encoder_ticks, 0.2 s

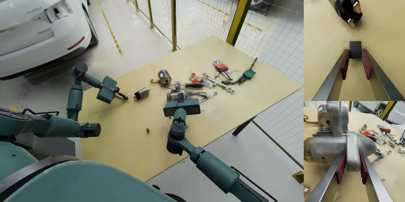R joints 152 -136 15 20 -26 -52 -110, 650 151 77, 83 20 -52, 36 -91 21, 19. L joints -122 -75 65 -92 -47 108 77, 561 512 27, 24 -56 -79, -92 -40 0, 20. Base. Head 29 56. Camera 249 29 650, 46 38 -80, 45 -88 -16
3776,506,2214,2272,1752,1452,792,19,661,1197,2791,1005,1508,3274,2930,20,0,0,2048,2373,2681

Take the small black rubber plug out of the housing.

3765,524,2176,2279,1713,1464,780,0,663,1197,2791,1010,1509,3268,2934,0,0,0,2048,2372,2681
